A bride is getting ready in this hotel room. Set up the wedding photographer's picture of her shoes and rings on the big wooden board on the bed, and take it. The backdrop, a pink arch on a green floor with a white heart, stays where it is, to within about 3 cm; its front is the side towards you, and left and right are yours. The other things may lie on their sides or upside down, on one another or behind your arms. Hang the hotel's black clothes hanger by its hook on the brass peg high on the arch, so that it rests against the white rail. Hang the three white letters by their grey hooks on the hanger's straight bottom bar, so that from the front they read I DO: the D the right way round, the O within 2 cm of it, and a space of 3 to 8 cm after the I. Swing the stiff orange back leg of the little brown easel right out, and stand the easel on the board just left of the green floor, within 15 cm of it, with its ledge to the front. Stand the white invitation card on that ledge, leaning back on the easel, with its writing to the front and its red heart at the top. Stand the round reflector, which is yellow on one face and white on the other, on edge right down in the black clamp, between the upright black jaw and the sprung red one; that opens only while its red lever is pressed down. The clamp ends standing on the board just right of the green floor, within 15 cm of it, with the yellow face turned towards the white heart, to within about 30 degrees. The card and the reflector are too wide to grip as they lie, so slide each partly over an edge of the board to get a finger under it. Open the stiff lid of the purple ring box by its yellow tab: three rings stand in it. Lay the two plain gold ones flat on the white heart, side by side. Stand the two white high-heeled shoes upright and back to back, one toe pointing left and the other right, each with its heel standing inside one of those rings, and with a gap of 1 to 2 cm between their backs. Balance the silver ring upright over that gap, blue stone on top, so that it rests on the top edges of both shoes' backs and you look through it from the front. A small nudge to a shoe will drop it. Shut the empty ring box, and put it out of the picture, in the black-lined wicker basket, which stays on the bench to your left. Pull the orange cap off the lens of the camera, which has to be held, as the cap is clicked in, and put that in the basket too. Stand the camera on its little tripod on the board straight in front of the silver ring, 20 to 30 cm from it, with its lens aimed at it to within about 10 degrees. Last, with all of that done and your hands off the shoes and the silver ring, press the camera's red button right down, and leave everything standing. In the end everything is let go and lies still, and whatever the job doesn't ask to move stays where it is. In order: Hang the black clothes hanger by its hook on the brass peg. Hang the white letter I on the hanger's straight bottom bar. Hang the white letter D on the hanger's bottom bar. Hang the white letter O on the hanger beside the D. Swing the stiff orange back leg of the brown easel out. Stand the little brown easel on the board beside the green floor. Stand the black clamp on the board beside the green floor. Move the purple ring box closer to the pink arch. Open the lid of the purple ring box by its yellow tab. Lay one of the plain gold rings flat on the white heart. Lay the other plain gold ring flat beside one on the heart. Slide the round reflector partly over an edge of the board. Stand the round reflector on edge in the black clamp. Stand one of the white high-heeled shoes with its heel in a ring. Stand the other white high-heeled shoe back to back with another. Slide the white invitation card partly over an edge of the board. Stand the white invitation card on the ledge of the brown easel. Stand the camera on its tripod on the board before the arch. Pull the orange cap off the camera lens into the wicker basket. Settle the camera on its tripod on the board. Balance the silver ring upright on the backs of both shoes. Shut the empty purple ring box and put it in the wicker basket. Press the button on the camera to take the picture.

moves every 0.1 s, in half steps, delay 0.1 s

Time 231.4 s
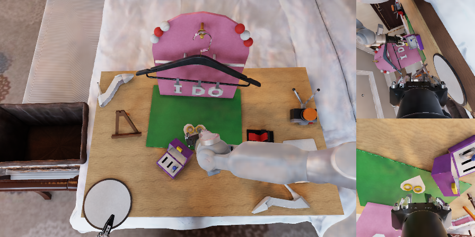C566 R508739339483580558404501471039e593629272 L435729256533510594463593503031e391647145

L483522454495490496500e551498461
L480526458498488493500
L475530452499486489500
L477538446494486488500
L478540454498484483500e549526477
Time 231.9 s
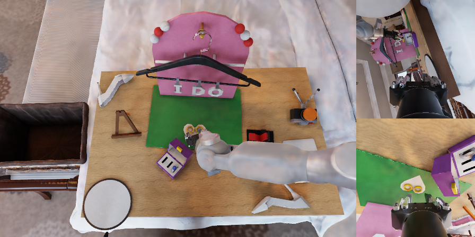C566 R508739339483580558404501471039e593629272 L430736243522510597471596497031e401648138

L477542464501482480500e553540478
L480540474500484484500
L485532483500488484500
L489528488502488484500
L492526491503490487500
